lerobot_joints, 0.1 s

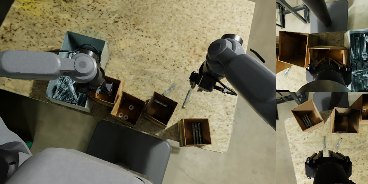R joints 78 63 -129 101 9 39 -41, 450 -205 148, -1 0 -100, 9 100 0, 21. L joints 148 34 -98 -121 19 -22 59, 341 131 50, 0 -21 -98, -2 98 -21, 15. Camera 138 -72 1000, 25 9 -96, 33 -95 0
{"right_j1.pos": 78.0, "right_j2.pos": 63.0, "right_j3.pos": -129.1, "right_j4.pos": 101.1, "right_j5.pos": 8.8, "right_j6.pos": 39.3, "right_j7.pos": -41.1, "right_grip.pos": 24, "left_j1.pos": 148.4, "left_j2.pos": 34.4, "left_j3.pos": -97.5, "left_j4.pos": -120.9, "left_j5.pos": 19.3, "left_j6.pos": -21.7, "left_j7.pos": 58.8, "left_grip.pos": 17}

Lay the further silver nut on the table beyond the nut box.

{"right_j1.pos": 78.0, "right_j2.pos": 63.0, "right_j3.pos": -129.1, "right_j4.pos": 101.1, "right_j5.pos": 8.8, "right_j6.pos": 39.3, "right_j7.pos": -41.1, "right_grip.pos": 24, "left_j1.pos": 141.7, "left_j2.pos": 31.3, "left_j3.pos": -100.3, "left_j4.pos": -123.6, "left_j5.pos": 11.5, "left_j6.pos": -24.8, "left_j7.pos": 63.9, "left_grip.pos": 0}
